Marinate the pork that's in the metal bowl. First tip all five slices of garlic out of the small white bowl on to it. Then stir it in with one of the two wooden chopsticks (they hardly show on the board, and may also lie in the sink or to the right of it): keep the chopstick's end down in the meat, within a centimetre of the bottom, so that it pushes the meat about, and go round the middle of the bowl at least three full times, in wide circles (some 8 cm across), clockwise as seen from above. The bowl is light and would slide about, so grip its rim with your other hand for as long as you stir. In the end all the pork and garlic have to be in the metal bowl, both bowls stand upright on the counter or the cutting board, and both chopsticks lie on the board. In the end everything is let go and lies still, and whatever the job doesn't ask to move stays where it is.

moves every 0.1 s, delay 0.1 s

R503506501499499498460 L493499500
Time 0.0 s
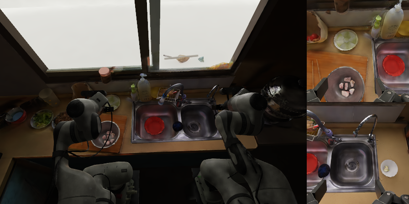C558 R595713372501589546600499500088e582665223 L418708371499586550600501501088e438666221

R505512501497497496460 L486497499
R512526504493494492460 L468494499
R516534507491492489470 L456491499
R521544509489490486480 L443489498
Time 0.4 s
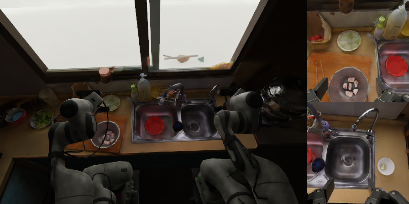C558 R599723372507592538599489509055e581660229 L407706371499586551600501501088e438664223

R523548509489488484490 L439488498
R524550509488488483500 L443489498
R524550510488488484500 L449491498
R523549510488488484500 L466493499
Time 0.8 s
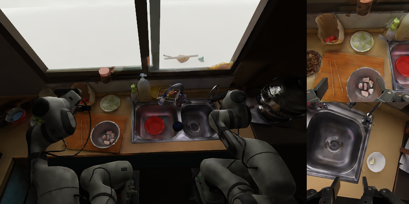C558 R608743375523595523591471531045e580647247 L384701371499586551600501501088e435658228

R524550509488488483500 L478495499
R524549508488488483500 L493498500
R524549508488488483500 L497500500
R524548509489488483500
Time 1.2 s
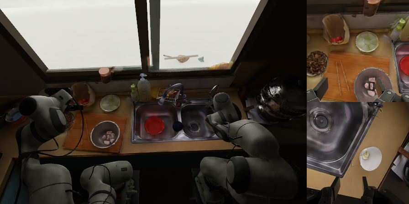C558 R618764376541590510575460553045e580639274 L378700371499586550600501501088e433656231

R523549510489488483500
R520545510490490485500
R520539510491491487500
R514525508494493490500
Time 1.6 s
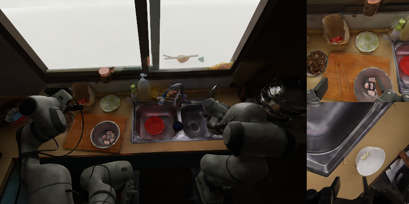C558 R627783379559581503556457571045e585639299 L378700371499586550600501501088e433656231

R508516505496496494500
R503505503499498497500
R501501501
hold
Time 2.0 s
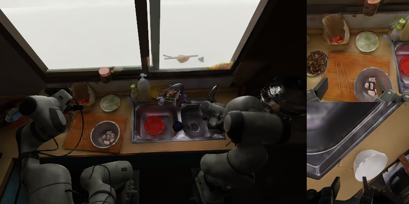C558 R629787380563578503551456574045e588641309 L378700371499586550600501501088e433656231

hold
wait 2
R502502500
R504504500
R509510500
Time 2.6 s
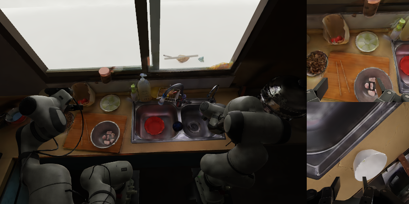C558 R629788379563578503550456574045e589642310 L378700371499586550600501501088e433656231

R513515501
R518519502
R519520502
R517518501
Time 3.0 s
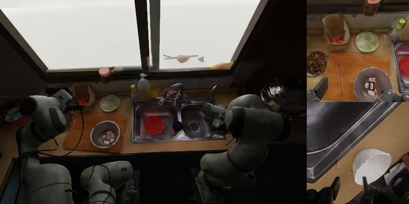C558 R636794379563578503550456574045e593644315 L378700371499586550600501501088e433656231

R515516501
R510511502500500500460
R507508502500500500460
R502504502500500500460
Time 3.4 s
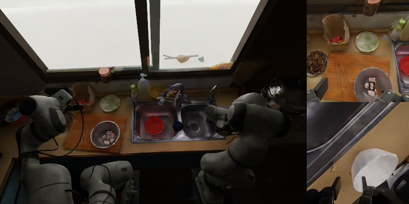C558 R640799379563578503550456574032e596646319 L378700371499586550600501501088e433656231

R501501501500500500468
R501501501500500501478
R500501501500500501488
R500501500500500500493
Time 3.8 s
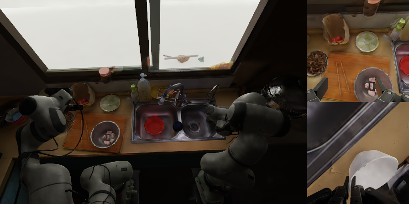C558 R641799379563578503551456574007e597647320 L378700371499586550600501501088e433656231

R500501500500500500493
R500501500500500500493
hold
R501496500500499502493
R502491500500497503493
R498480497501494506493
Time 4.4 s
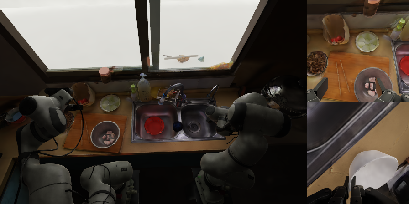C558 R641799379561579504550457575006e596645316 L378700371499586550600501501088e433656231

R494471495501492507493
R476470491501491507493
R463474489500491505493
R444481487500492503493
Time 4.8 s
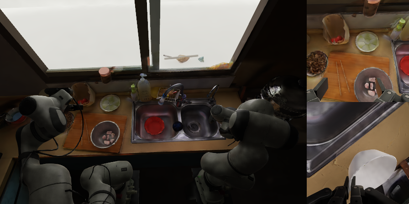C558 R632788377552584513544461581006e590640303 L378700371499586550600501501088e433656231

R437483487500493502493
R434485486500493502493
R437485486499493502493
R438485486500492502493
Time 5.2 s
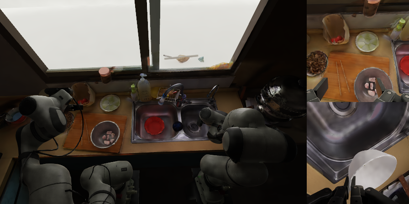C558 R605783373547586519536462585006e580638287 L378700371499586550600501501088e433656231

R437485486500493502493
R436485485500493502493
R436485486499493502493
R437485487499493502494
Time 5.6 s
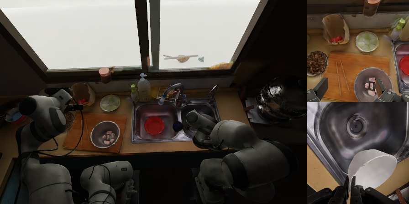C558 R578777368541588524527463589006e577638274 L378700371499586550600501501088e433656231

R438486487499493502493
R436485488499493502494
R436486487500493502494
R436486487500493502494
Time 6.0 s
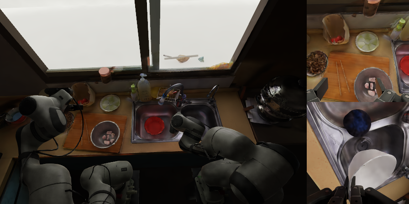C558 R555773364536589527519464592006e578639269 L378700371499586550600501501088e433656231

R436487487499493502494
R436487488498493502494
R436488488499493503494
R436491489498494504494
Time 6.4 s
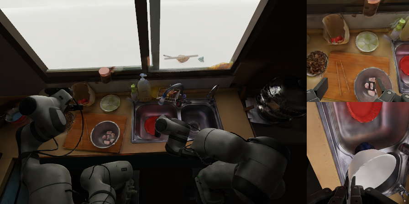C558 R524767359529591530508466594006e576638274 L378700371499586550600501501088e433656231

R435494489497494505494
R434496491495494506494
R434498492494494507494
R434498491494494507494
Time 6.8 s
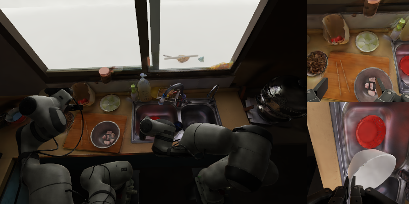C558 R497766355517595527502472596006e570639285 L378700371499586550600501501088e433656231

R433498491494494508494
R433498491495494508494
R434498491495494508494
R433498491495494507494
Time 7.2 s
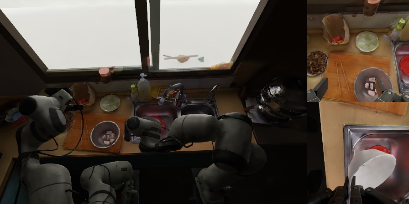C558 R469766352504598521496480598006e561642299 L378700371499586550600501501088e433656231

R433497492494494507494
R433497493494494507494 L498507501499499500460
R434497493495494507494 L496515501498498499460
R433497492495494507494 L491533504495497499460
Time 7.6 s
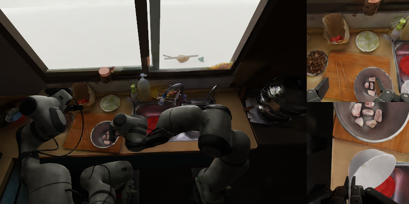C558 R441766349491599512490487599006e550650313 L377703371499587549600500502075e433654233

R432497491495494507494 L488545505493495499460
R433497492495493507494 L485556507491494499462
R433497493495493508494 L483559507491493498472
R440498494494494509494 L482561507491493498482
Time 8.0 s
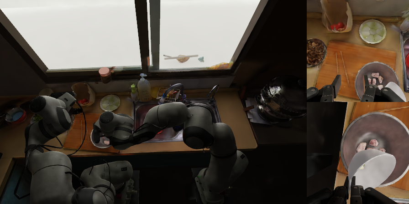C558 R413766346479598503482493598006e539663323 L372724373498593537599498510036e430647245

R447499496492495509494 L482561507491493498491
R468501501488497512494 L484561508491493498500
R482503505486498515494 L483561508491494498500
R501506510483499518494 L483560508491494498500
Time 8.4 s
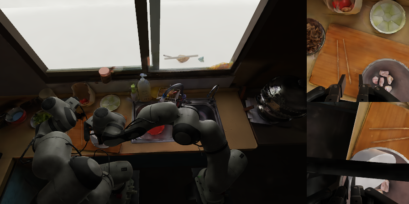C558 R398768346463592488478504597006e535674332 L365751375497597523598498520028e425640268

R509508510481499518494 L483560509491493498500
R511507509481499519494 L483560509491493498500
R510506509481499519494 L482561508491494498500
R508504506481499518494 L484559508492494498500
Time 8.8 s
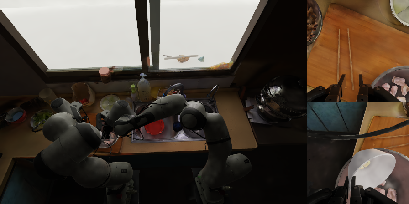C558 R402772351441573466475523594006e547685348 L359776378498600508596499530028e420641298

R508504507482499518494 L485557507493494498500
R507502508483499518494 L491546506495496498500
R506500506483500518494 L493537504497498499500
R505500505484500516494 L497521502
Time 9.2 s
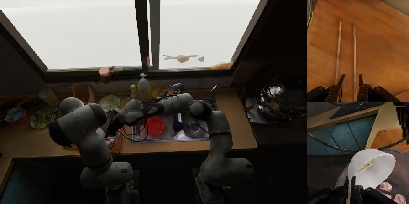C558 R405775354427549452468537587006e560703361 L355795379499600499594501535028e418649321

R505499505486499514494 L499512500
R503498503491499510494e508525503 L500504500
R501496503495499507494e502509501
R498495500498500503494
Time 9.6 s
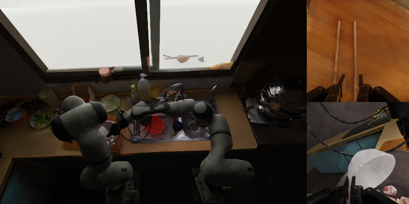C558 R408776356420525445460546579006e568721364 L354799380500600499594501535028e417651325

R498496500
hold
R499498500
R499497500
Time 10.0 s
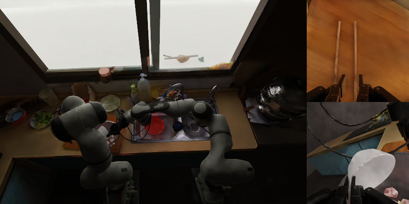C558 R408775356420525445460546579006e567721364 L354800380500600499594500535028e417651325

R499498500
hold
hold
hold
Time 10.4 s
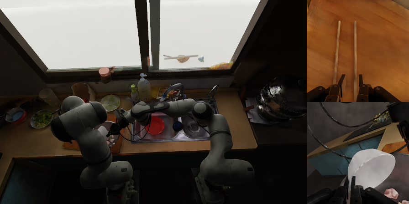C558 R407775356420525445460546579006e567721364 L354800380500600500594500535028e417652326

L501503500
L501506501
L501506501
L500507501
L500506501
L499505501
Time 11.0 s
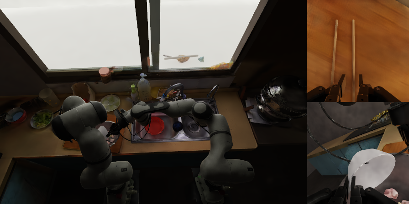C558 R407775356420525445460546579006e567721364 L355802380500600500594500535028e416653327

L499504501
L499502501
L499503500
L499503500
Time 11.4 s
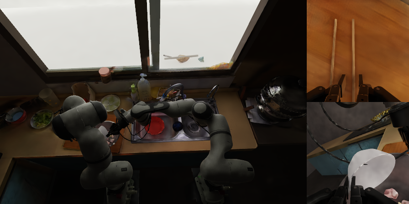C558 R407775356420525445460546579006e567721364 L355804380500600500594500535028e416653328

L500503501
L500503501
L499503501
L499503501
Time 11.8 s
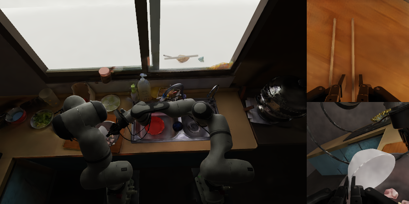C558 R407775356420525445460546579006e567721364 L355805380500600500594500535028e416654328

L499503501
L499503501
L499503501
L499503501
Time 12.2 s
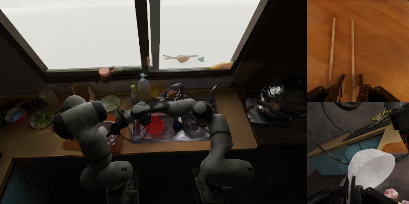C558 R407775356420525445460546579006e567721364 L355805380500600500594500535028e415654329

L500504500
L500505500
L500500500
hold
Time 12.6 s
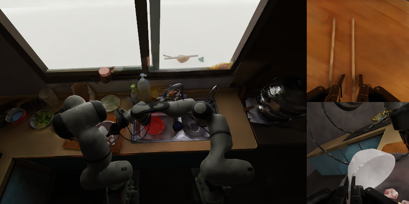C558 R407775356420525445460546579006e567721364 L355805380500600500594500535028e415654329

hold
hold
L500500500500500500472
L500499500500500500472
L500499500500500500475
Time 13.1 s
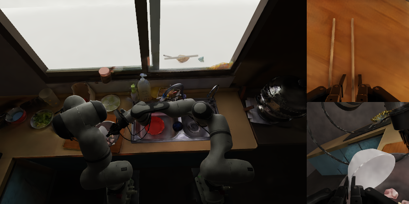C558 R407775356420525445460546579006e567721364 L355805380500600500594500535020e415654329

L500500499500500500485
L500500500500500500495
L500499500
L500497500
L500495500
L501486500
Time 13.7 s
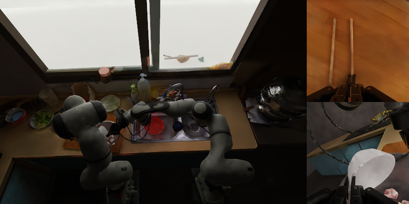C558 R407775356420525445460546579006e567721364 L355805380500600500594500535004e416653328

L501478499
L501483499
L501494499
L500503500
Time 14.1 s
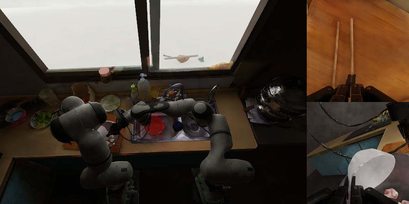C558 R407775356420525445460546579006e567721364 L355799380500600500594500535004e417651324

L500502501
hold
hold
hold
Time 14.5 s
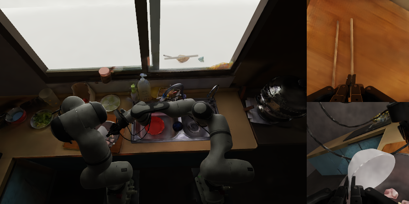C558 R407775356420525445460546579006e566718364 L355799380500600500594500535004e417651324

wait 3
R499498498503500497494 L500494501
R497496496506500494494 L500488501500501499496
R493490492513500488494 L500476501499506499496
R490486489518500483494 L500470501498511498496
R487485486523500478494 L502467504497517498496
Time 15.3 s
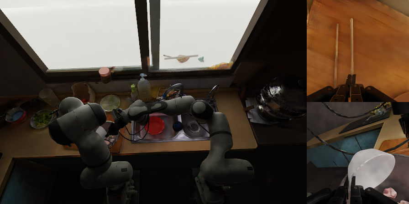C558 R405772354426545450465538586006e559703359 L355791381502600499596499527004e418648320

R485486484526501476494 L502469505496522497496
R483493483527501475494 L503472504496525497496
R481497483526501475494 L504474504496525496496
R491501488523502477494 L509481499496525496496
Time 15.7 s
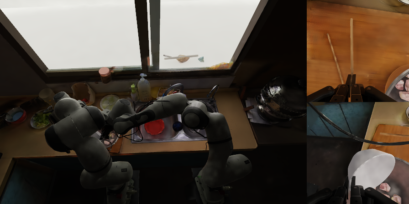C558 R399765345449582473474516595006e543676339 L357779383505600493600494492004e419645313

R501503493521504480494 L512486495496525496496
R528504503514506483494 L518494489497525497496
R544502508510507486494 L521497486497525497496
R562501513506508489494 L524500483496526497496
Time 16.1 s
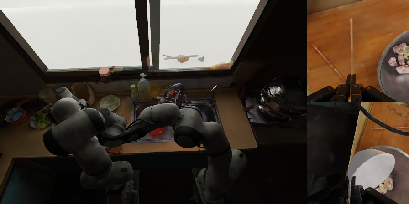C558 R403765343469595493482502598006e535667323 L363775380507599487591489460004e420643309

R568502512504509491494 L524500484496526497496
R570503510503509492494 L523500485497525497496
R567502511503509492494 L524500484497525496496
R567502510503509491494 L523500483497525497496
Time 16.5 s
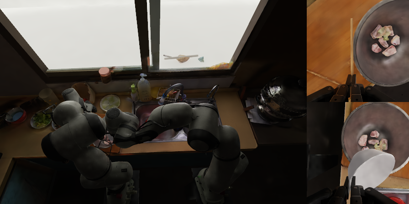C558 R434765348484599502496497600006e548652314 L374775372505598479565480426004e422641302

R568502509503509491494e527477471 L522500483496525497496
R568501510503508492494e526479469 L521502481497526497496
R568501509503508492494 L520502480497526497496
R567502509503509491494 L519503479497526497496
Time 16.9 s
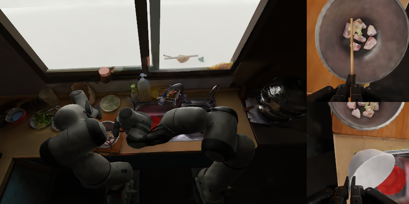C558 R462765351497600507508494599006e559644303 L383776364501596472531474409004e424639295

R568502511503509491494 L519503479497526497496
R568501511503509491494 L519503479496526497496
R568501510503509491494 L520503479497526497496
R567501510503508491494 L518502481497524497496
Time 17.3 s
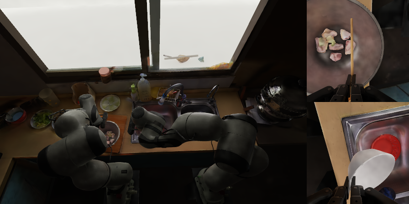C558 R489765354512599509520488597006e568639292 L391777355494595468492468406004e425638288

R567501511503508491494 L515502483498521497496
R566503512503508492494 L509501489498514498496
R565504511503507492494 L506501493499509499496
R562509511503506493494 L502501497499504500496
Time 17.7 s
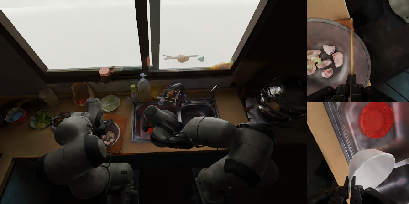C558 R516765358524596510530483594006e574638283 L396778350490594468469466411004e426638282

R559510512503505494494
R557512513502505495494
R557513513502505495494
R557513512502504495494
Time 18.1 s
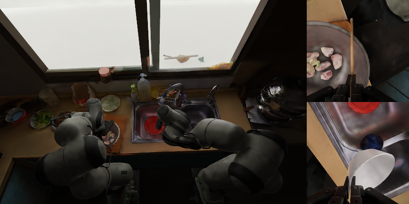C558 R537769361532594510535479591006e577638279 L396778349490594467469466411004e426638281

R556513512502504494494
R556513512502504494494
R556513513502504495494
R556514512502504495494
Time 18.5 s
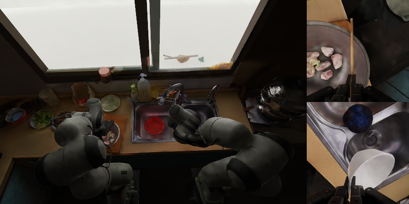C558 R563774366541591509540473588006e578638279 L396778350489594467469466411004e426638281

R556514512502504495494
R555514513502504495494
R556514512502504495494
R556514511502504495494
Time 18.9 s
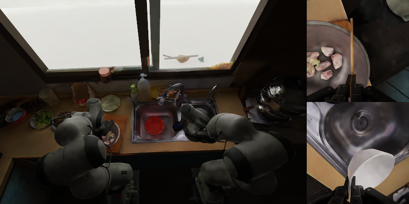C558 R583778369547588508544469585006e579638283 L396778350489594467469466411004e426638281

R555514512502504495494
R555514512502505495494
R556514513502504495494
R555514512502504495494
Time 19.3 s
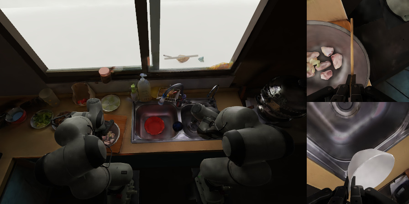C558 R607783373554584506547464580006e582638293 L396778350489594467469466411004e426638281

R555514512502504495494
R553514512501504495494
R551514512501504496494
R541515509501503497494
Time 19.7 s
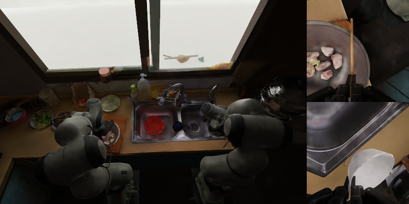C558 R632788377561580503551459576006e588641307 L396778350489594467469466411004e426638281

R532516507502502497494
R515518503
R507519502
R501517500
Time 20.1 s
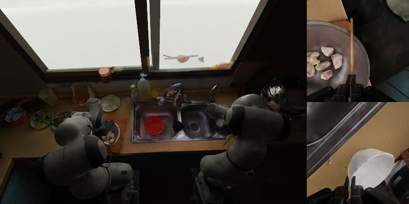C558 R641794379563578503551456574006e593644316 L396778350489594467469466411004e426638281

R501516500
R500512499
R500509500
R500505499499499500529
